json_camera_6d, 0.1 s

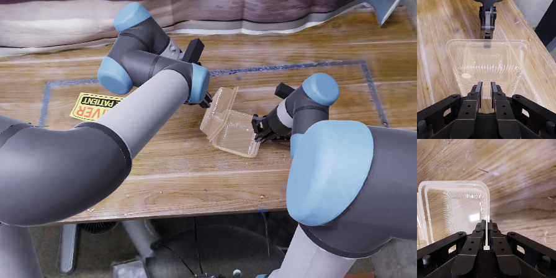R 148 -4 1052, -34 36 87, 89 43 17, 3. L -10 -103 983, 56 55 62, -30 83 -47, 13. Camera 965, -1 -49 -87
{"right": {"position": [0.148, -0.004, 1.052], "rotation": [0.309, -0.829, 0.466, 0.888, 0.426, 0.170], "gripper": 0.003}, "left": {"position": [-0.010, -0.103, 0.983], "rotation": [0.774, -0.071, -0.629, -0.304, 0.830, -0.468], "gripper": 0.013}}

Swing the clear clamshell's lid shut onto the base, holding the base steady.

{"right": {"position": [0.148, -0.004, 1.052], "rotation": [0.309, -0.829, 0.466, 0.888, 0.426, 0.170], "gripper": 0.002}, "left": {"position": [0.010, -0.099, 0.974], "rotation": [0.799, -0.047, -0.599, -0.304, 0.829, -0.470], "gripper": 0.013}}
